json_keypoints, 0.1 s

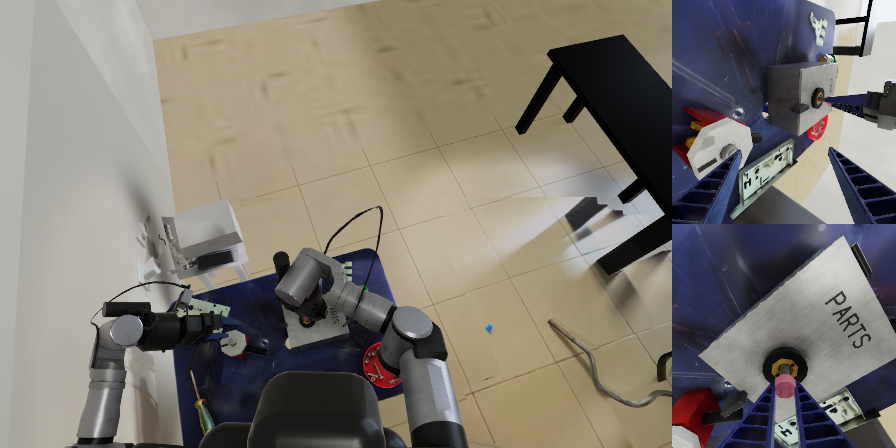R 376 32 120, 0 0 -100, -35 -94 0, 18. L 330 226 157, 24 -74 -63, 20 -60 78, 83. Camera 73 -40 1272, 46 0 -89, 1 -100 1
{"right": {"points": [375.3, 31.9, 240.4, 382.3, 49.9, 120.4, 368.8, 13.8, 120.4]}, "left": {"points": [301.3, 314.6, 232.3, 340.2, 195.2, 196.6, 319.9, 256.9, 116.7]}}

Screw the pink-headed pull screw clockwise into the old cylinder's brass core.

{"right": {"points": [374.4, 32.6, 239.6, 381.7, 39.6, 119.6, 367.5, 25.4, 119.6]}, "left": {"points": [301.2, 314.7, 232.4, 340.3, 195.1, 197.1, 320.0, 257.1, 116.6]}}
